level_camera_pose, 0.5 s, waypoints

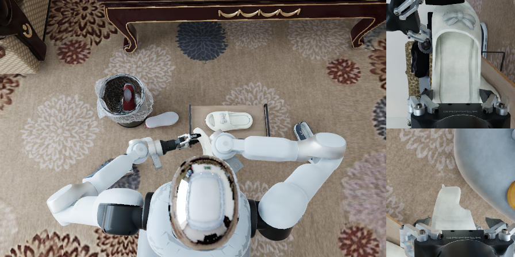R 118 1267 229, -4 100 -1, -79 -4 -61, 100. L 49 1259 345, 95 13 28, -11 99 -6, 81. Camera 1546, 1 96 30, 100 -1 0
R530817307496600499421496439100 L512815336595513528489599494081

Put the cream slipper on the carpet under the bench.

R531792309496600498418496443101 L508819338594526522479595478041
